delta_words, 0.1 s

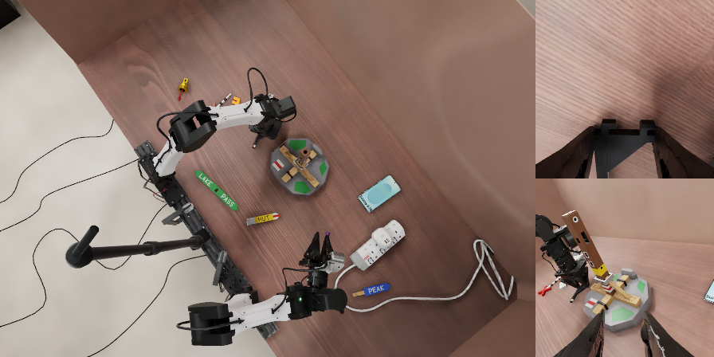R 158 1183 -1, 14 19 97, 92 34 -20, 24. L -8 1393 379, -1 100 0, 92 1 -40, 42. Camera 1406, 0 99 15, 100 0 0

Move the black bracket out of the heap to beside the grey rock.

R right 0 tipaway 0 open 1 L open 29
